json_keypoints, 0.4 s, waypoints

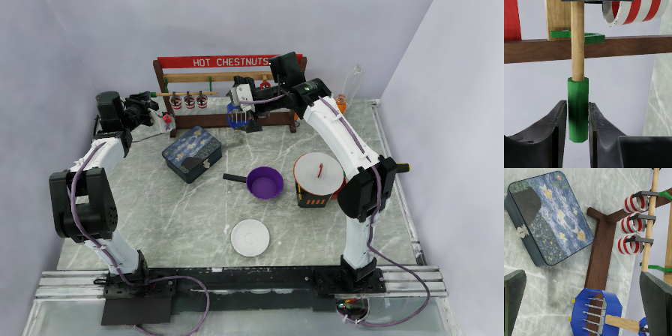R 395 36 316, 7 90 -43, 79 22 58, 87. L 521 307 238, 86 -44 -26, -30 -1 -96, 15. Camera -175 17 953, 52 -4 -85, -2 -100 3
{"right": {"points": [387.4, -71.7, 368.1, 353.1, 24.5, 285.3, 437.5, 48.0, 347.1]}, "left": {"points": [417.9, 360.0, 269.5, 515.4, 306.5, 221.2, 525.9, 306.8, 255.1]}}

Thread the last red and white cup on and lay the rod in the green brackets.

{"right": {"points": [387.2, -75.9, 380.3, 359.6, 19.1, 293.6, 442.6, 41.4, 358.6]}, "left": {"points": [444.0, 361.0, 270.2, 544.8, 306.9, 232.7, 550.1, 306.9, 252.0]}}
